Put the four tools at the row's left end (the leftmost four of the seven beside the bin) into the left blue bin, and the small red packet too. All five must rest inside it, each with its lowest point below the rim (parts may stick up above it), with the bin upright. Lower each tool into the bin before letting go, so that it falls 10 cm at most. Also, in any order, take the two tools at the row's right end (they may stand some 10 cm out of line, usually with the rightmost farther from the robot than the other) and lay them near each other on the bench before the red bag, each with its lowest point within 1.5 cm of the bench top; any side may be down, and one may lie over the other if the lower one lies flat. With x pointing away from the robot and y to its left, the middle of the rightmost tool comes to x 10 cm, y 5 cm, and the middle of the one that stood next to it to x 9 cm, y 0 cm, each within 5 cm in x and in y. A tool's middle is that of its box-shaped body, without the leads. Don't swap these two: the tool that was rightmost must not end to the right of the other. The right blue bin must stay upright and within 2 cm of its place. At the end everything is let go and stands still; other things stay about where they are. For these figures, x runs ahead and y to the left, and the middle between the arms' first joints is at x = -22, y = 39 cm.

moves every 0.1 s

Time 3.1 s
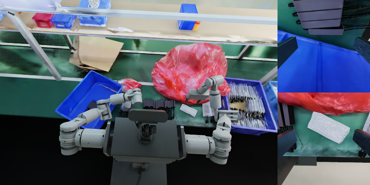C560 R617786391499600504600501495094e645749343 L463803387458591505487500401094e434745364

L497507500e500509494
L500502500e503506495
hold
hold
hold
L498506499
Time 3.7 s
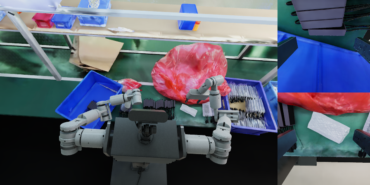C560 R617786391499600504600501495094e645749343 L462804387459591505488500401094e434748362

L496513499
L495514499500499499500
L495513499e497514490
L495511500e500515489
L496511499
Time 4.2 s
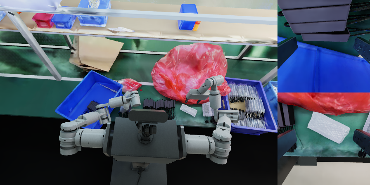C560 R617786391499600504600501495094e645749343 L460811386459591505488500401094e432754359

L496510500
L497508500
L498504500e501507494
Le503505495
hold
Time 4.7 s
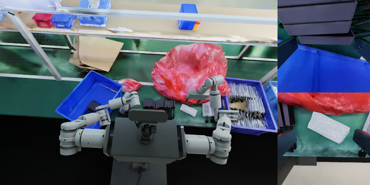C560 R617786391499600504600501495094e645749343 L458814387459591505488500401094e431756357

hold
hold
L500501500499500500465
L500500500500500500465
L500500500500500500477
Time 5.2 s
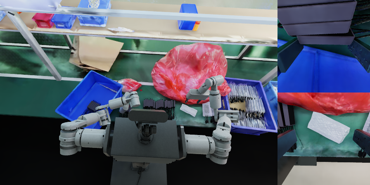C560 R617786391499600504600501495094e645749343 L458814387459591505488500401074e431756357

L500501500499500500486
L500500500500500500486
L500500500500500500486
L500490500
L500480500
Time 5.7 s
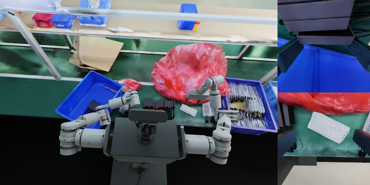C560 R617786391499600504600501495094e645749343 L458811387459591505488500401074e432754358

L501463501
L501448501
L502443502
L502442503
L502442503e493445533
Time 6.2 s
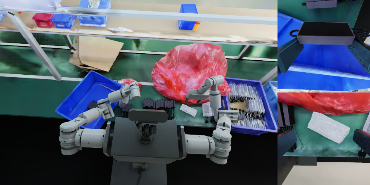C560 R617786391499600504600501495094e645749343 L459783387460591504489499401074e435741366

L500441505
L484450514500502500490
L470460522e469460520
L458478527e457473516
L452494529
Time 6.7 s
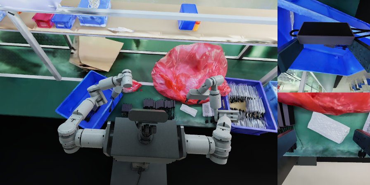C560 R617786391499600504600501495094e645749343 L445763397460591505487499401074e421719378

L449499530
L449500530
L449500530
L449500530
L451506530
